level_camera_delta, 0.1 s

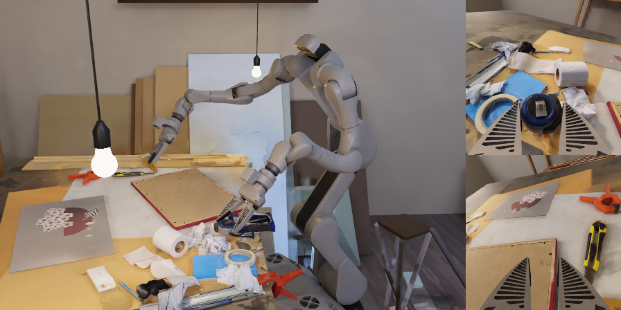R -387 755 1994, -41 64 -65, -59 36 73, 53. L -19 759 1367, -63 63 -46, -64 -8 76, 77. Camera 855, 0 34 94, 100 0 0

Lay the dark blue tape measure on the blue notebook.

R500500500500500500501 L488494470499513499496
